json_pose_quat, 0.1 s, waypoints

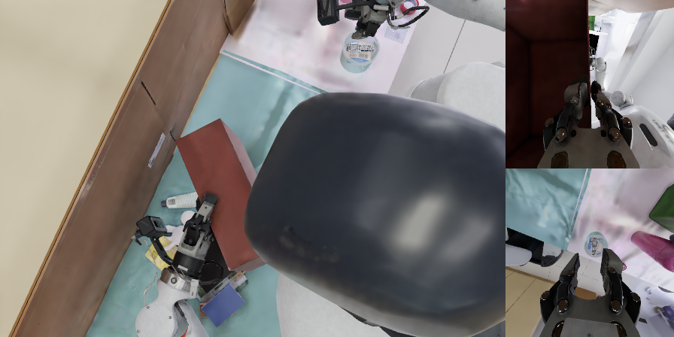R 177 -502 207, 19 13 -97, 43 -90 -4, 40. L 293 -27 268, 7 -99 9, 19 10 98, 3. Camera 162 71 1287, 8 -18 -98, -91 -41 0
{"right": {"position": [0.177, -0.502, 0.207], "rotation": [0.043, -0.970, -0.215, -0.109], "gripper": 0.040}, "left": {"position": [0.293, -0.027, 0.268], "rotation": [0.737, 0.668, 0.091, -0.049], "gripper": 0.003}}

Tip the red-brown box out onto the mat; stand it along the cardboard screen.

{"right": {"rotation": [0.047, -0.969, -0.216, -0.110]}, "left": {"position": [0.283, -0.080, 0.270], "rotation": [0.697, 0.717, -0.020, -0.022], "gripper": 0.000}}
